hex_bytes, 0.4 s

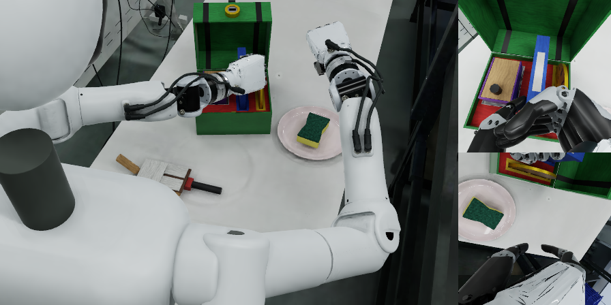R 193 706 857, 4 84 54, -22 -52 83, 20, tips 10 107 190, 8 158 200, -6 116 148, -24 121 145, -43 126 152. L 31 784 882, -8 73 68, 99 -3 15, 21, tips 36 107 187, 39 161 196, 43 120 148, 60 122 142, 74 130 132. Camera 938, 0 77 63, 100 0 0

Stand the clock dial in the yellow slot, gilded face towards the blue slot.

800800800800800800BC98008008008008008008008008008008008008008008007A97F585B800800800FFF800800800800800800800800800800800800800800800
